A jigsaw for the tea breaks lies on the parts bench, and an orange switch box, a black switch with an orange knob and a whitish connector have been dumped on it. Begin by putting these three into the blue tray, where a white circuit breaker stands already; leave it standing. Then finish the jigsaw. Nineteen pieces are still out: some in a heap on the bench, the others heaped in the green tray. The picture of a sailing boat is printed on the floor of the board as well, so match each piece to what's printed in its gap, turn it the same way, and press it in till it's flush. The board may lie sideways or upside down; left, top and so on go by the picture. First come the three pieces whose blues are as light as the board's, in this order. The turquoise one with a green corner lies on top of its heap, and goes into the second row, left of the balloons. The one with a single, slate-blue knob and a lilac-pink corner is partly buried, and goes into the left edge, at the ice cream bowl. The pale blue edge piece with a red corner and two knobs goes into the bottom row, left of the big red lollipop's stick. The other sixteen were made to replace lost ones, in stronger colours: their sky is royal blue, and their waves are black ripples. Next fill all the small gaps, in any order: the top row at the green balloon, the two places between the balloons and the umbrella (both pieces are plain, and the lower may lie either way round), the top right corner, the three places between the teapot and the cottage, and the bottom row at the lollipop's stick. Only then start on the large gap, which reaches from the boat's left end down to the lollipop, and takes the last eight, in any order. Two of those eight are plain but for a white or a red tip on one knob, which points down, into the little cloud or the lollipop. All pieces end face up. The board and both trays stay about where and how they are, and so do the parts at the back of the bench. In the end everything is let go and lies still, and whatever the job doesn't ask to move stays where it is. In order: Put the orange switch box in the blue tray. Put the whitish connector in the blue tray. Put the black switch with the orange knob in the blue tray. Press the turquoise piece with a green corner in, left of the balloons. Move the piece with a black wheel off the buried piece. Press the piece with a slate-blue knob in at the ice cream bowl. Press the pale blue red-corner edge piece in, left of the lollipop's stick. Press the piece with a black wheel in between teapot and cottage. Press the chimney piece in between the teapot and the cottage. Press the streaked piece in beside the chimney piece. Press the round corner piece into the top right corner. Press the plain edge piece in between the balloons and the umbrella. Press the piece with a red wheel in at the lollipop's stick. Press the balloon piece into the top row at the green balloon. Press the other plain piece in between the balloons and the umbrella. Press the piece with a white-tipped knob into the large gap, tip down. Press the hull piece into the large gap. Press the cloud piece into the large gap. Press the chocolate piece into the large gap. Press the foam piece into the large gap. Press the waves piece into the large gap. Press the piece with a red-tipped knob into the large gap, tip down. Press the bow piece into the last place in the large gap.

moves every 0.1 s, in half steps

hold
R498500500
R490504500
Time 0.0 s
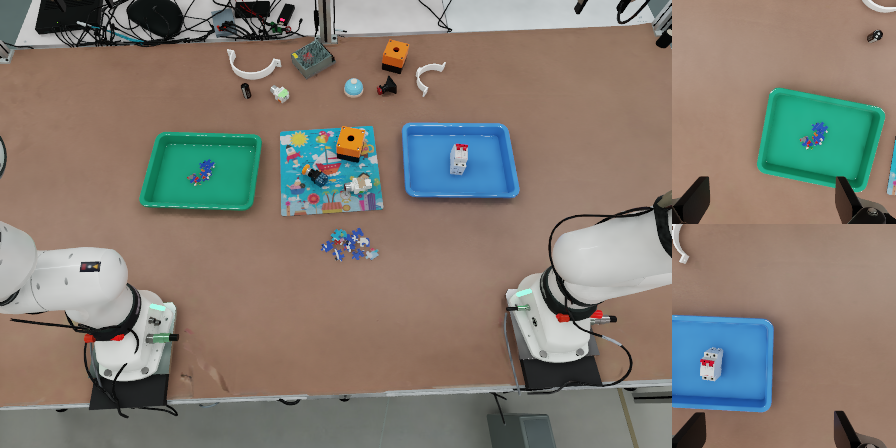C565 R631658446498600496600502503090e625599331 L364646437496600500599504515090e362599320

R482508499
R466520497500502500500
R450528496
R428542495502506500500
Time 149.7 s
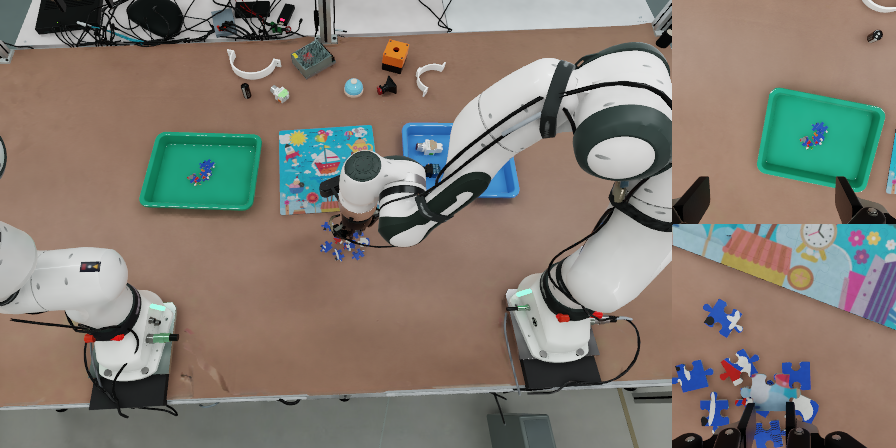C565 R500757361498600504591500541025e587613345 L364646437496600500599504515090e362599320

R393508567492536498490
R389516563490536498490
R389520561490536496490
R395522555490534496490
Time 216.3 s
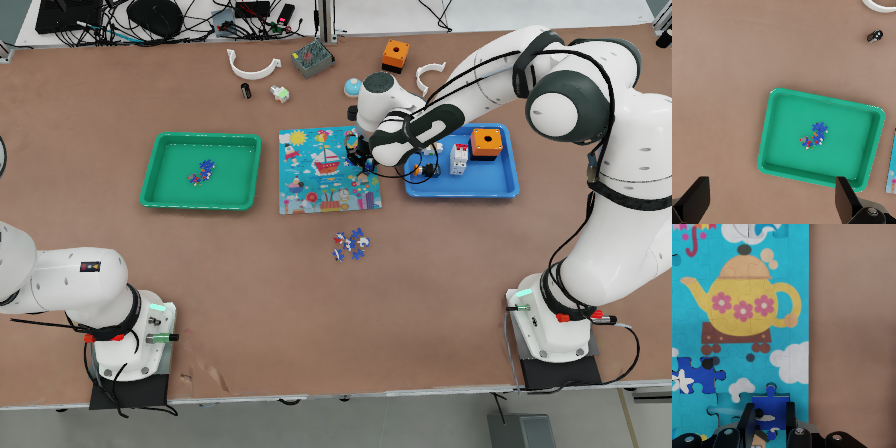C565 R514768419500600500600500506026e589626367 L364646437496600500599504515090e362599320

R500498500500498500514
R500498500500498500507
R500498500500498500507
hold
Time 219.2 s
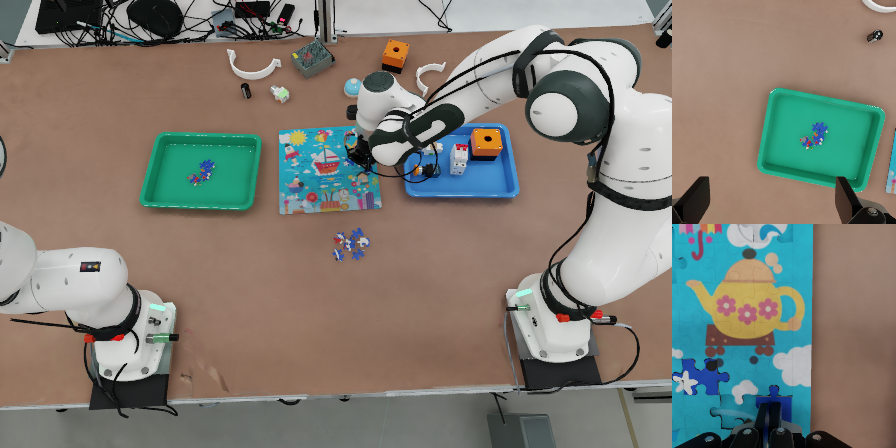C565 R513767419499600500600501507006e589626367 L364646437496600500599504515090e362599320

R504506496
R504506496
R504506496
R504506496
R504504496
R504502498
R504502498
R504502498
R504502498
R504502498
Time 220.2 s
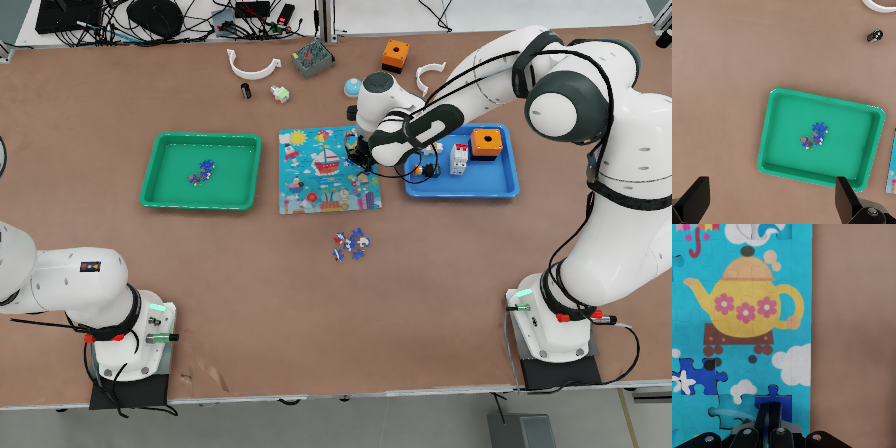C565 R513768419500600500600500507006e589626367 L364646437496600500599504515090e362599320

R504502498
R504502498
R504502498
R504502498
R502496498
R500490500
R500482498
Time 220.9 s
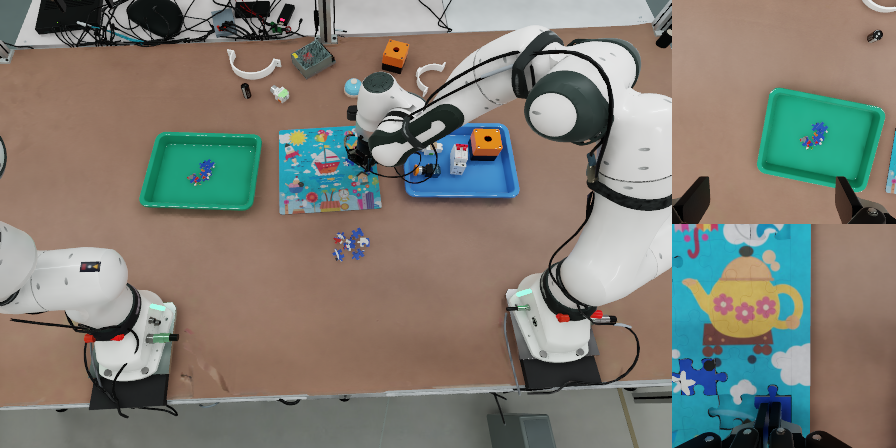C565 R513768419500600500600500507006e589626367 L364646437496600500599504515090e362599320

R498476498
R494468490500498500494
R491460482500496500514
R482452463500494502500
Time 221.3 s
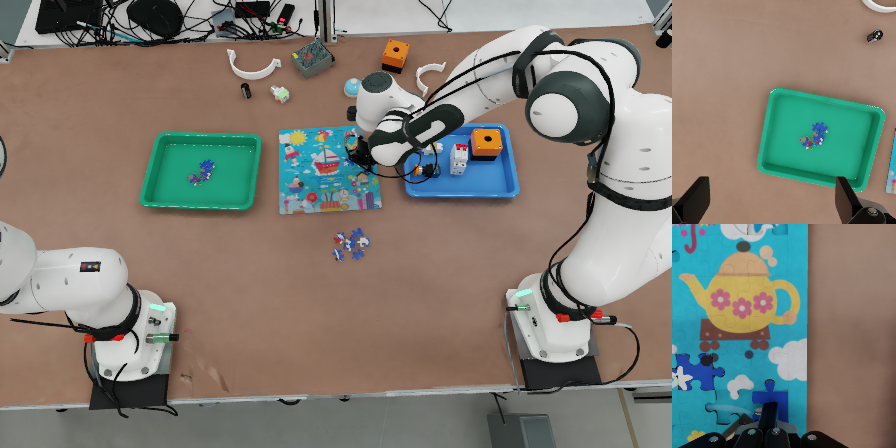C565 R514767418501600500600499507008e588626366 L364646437496600500599504515090e362599320

R476446447500492502500
R473446423500488504491
R472448407500486504486
R469452387500484502515
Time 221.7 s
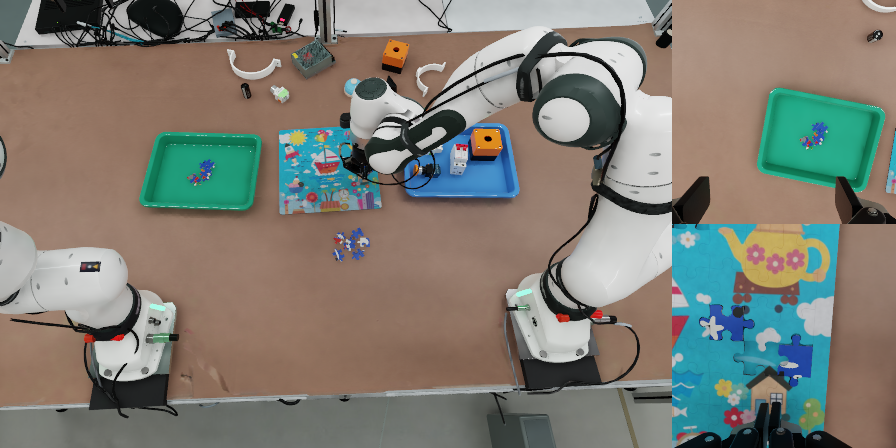C565 R510763407502600499599499513006e588622362 L364646437496600500599504515090e362599320

R465456376502484504529
R460462364502482504528
R458466358502480504514
R456474358504478506500
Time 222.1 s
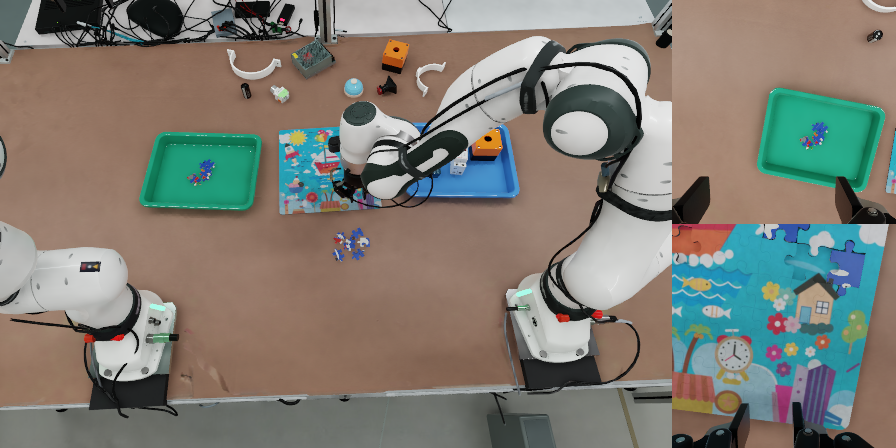C565 R504761387503600498597498523034e586618355 L364646437496600500599504515090e362599320

R456478360504478506500
R458486368504478506500
R457490374504480506500
R459494388504480508500
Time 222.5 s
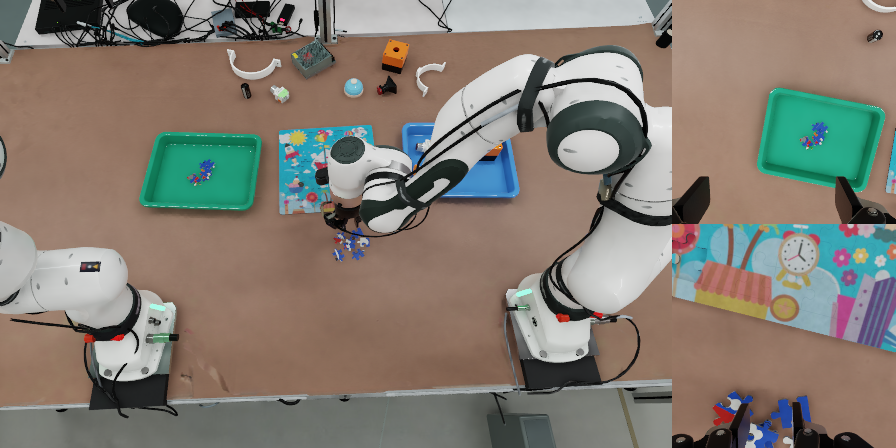C565 R499762367503600498595497532034e583617349 L364646437496600500599504515090e362599320

R460498398502482508500
R464502414502486508500
R465506428502488508500
R468510447500490508500
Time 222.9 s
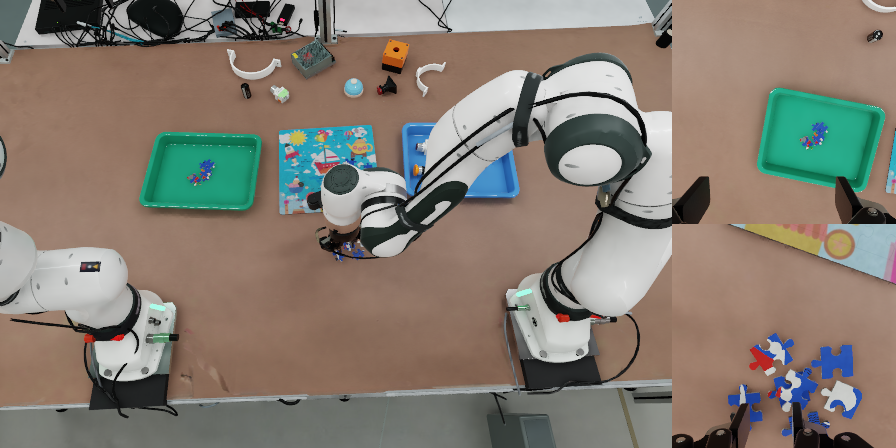C565 R495763352503600500592497540034e580617345 L364646437496600500599504515090e362599320

R470514459500492508500
R475514477500494506500
R477512487500496506500
R476508497500498508500
